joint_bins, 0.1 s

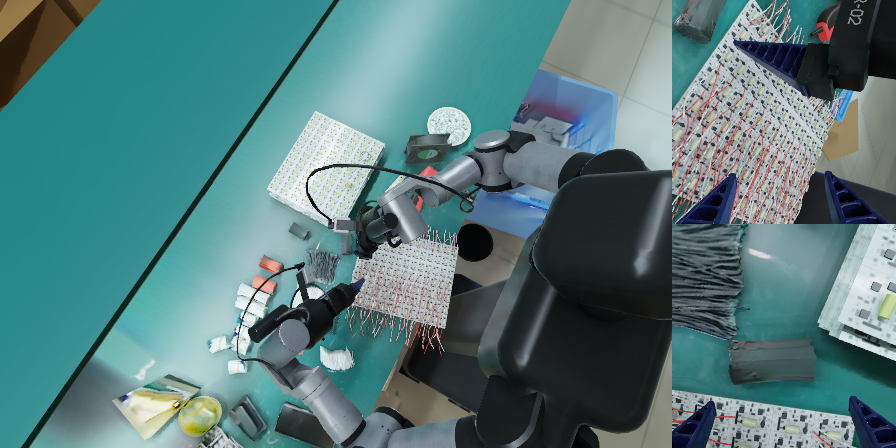R joints -46 -25 50 -98 -31 83 -52, 392 -32 71, 34 16 -93, 43 -90 0, 80. L joints -35 39 -17 -80 94 91 97, 329 96 156, -19 -76 -62, -36 -53 77, 54. Camera 314 228 1143, 13 -24 -96, -87 -49 0

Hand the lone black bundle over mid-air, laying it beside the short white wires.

128 129 128 130 128 127 128 197 128 128 128 129 128 128 128 134
